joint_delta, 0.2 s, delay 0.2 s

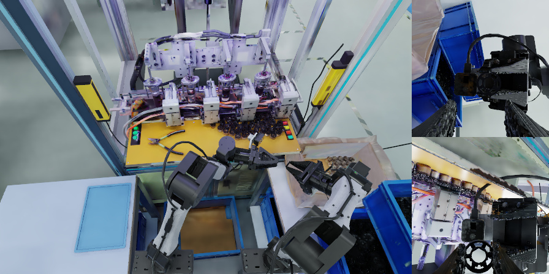R joints -48 79 57 -62 -64 82, 271 -262 294, 71 56 -43, -69 69 -23, 23. L joints -35 125 65 73 71 -90, 295 -210 282, -28 -96 8, -17 13 98, 40. Camera -96 46 1015, 57 -1 -82, -2 -100 0

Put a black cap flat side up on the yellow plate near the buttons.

R500500500498500500495 L455490526439451526499
